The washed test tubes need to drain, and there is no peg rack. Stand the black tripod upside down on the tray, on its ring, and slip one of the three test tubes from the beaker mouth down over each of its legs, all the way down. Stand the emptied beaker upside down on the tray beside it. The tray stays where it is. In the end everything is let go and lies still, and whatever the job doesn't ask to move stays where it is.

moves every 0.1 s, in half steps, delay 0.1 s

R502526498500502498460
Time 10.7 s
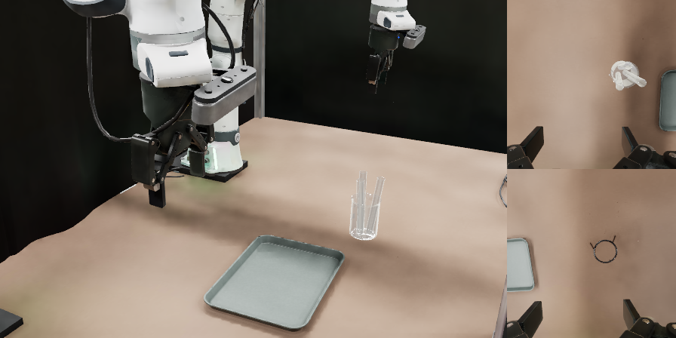C522 R472578423500600510453508412088e365519468 L581592620496600508453506412088e495522694

R502554498499504494460
R504578496499506490460
R500590498499508490474
R494590501501510488489
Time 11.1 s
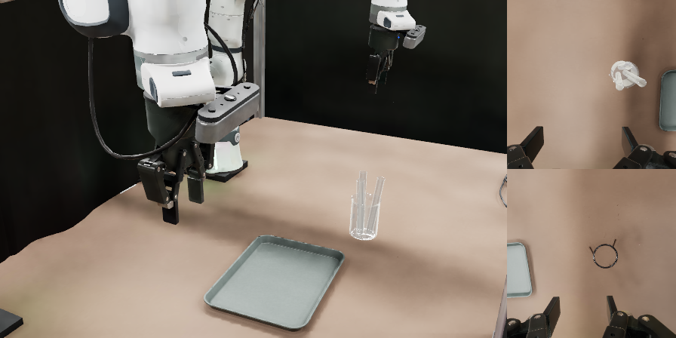C522 R475588422502600508452508413047e365519468 L581592620496600508453506412088e495522694

R489584505501512486500
R487578507501512486500
R487576507502512484500
R487574507502512484500
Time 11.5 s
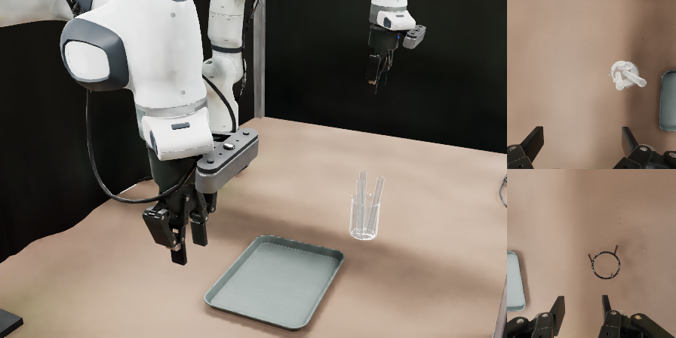C522 R475602421507600507450510414044e364519469 L581592620496600508453506412088e495522694

R487576507502514484500
R487576507501514486500
R489576505501514486500
R489574505501512486500
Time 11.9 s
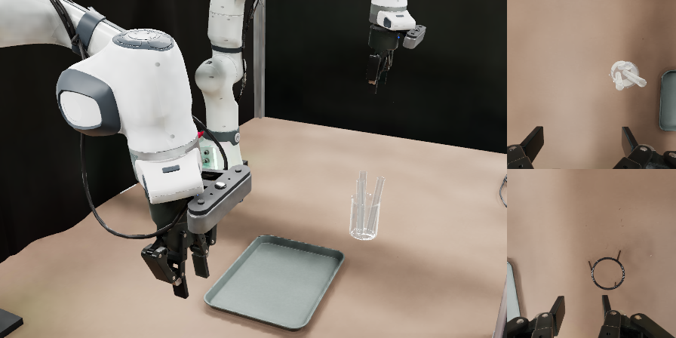C522 R476616421512599506447512416044e363519469 L581592620496600508453506412088e495522694

R492574503502512484500
R494576501501512486500
R496580500501512486500
R500578498501510486500
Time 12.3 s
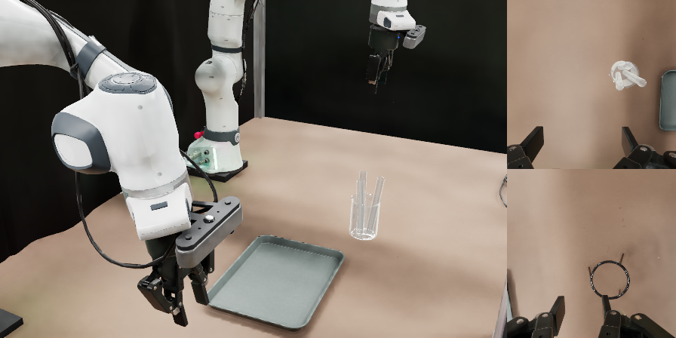C522 R475628421519598505443515419044e364519469 L581592620496600508453506412088e495522694

R502570496503508488500
R504560496503506490500
R504536496501504492500
R504528496501502492500
